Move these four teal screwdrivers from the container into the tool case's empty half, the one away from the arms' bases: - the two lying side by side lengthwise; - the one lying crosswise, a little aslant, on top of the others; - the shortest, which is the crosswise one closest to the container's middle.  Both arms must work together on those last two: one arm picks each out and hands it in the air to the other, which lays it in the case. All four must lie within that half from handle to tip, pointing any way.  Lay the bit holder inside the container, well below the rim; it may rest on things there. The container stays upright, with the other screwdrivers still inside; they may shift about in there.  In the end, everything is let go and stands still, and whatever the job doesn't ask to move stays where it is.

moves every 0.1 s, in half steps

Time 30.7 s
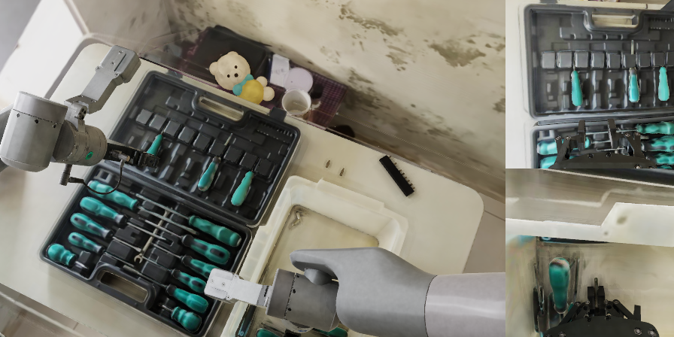C569 R515737273501600499526500597004e573618260 L450710337529592527591483462029e370644270

Re496494507 L503500497e498492507
hold
hold
hold
R492476507
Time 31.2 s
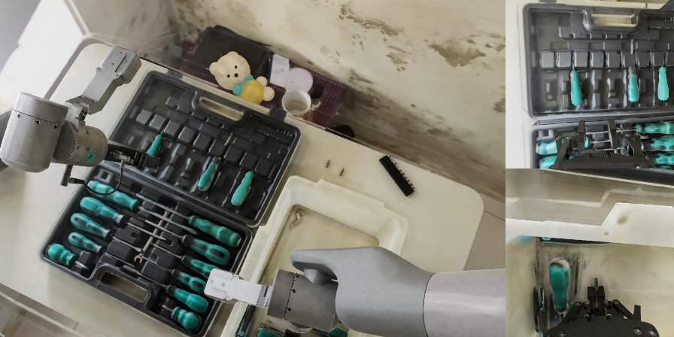C569 R515736273502600499526501597004e573617260 L450710337529592527591483462029e370643271

R483452513
R484424515500522506498
R491412511498544513498
R496414514496554516498e551472441 Le495486510
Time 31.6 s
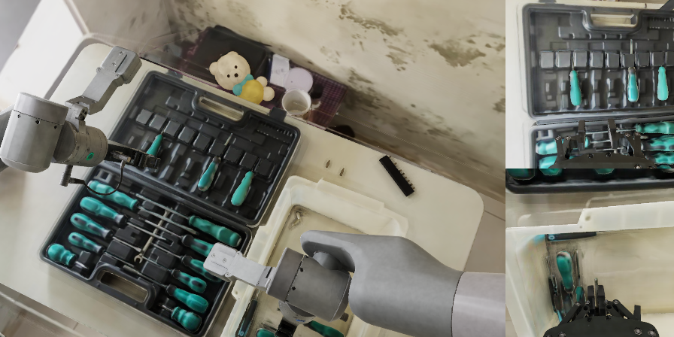C569 R512722274496600496545505589004e579613255 L451710337529592527591482462029e370643271

R493418519497556518498e541470448 Le495484512
R488436545499558517498
R485456563498558515498
R482478580496558516498
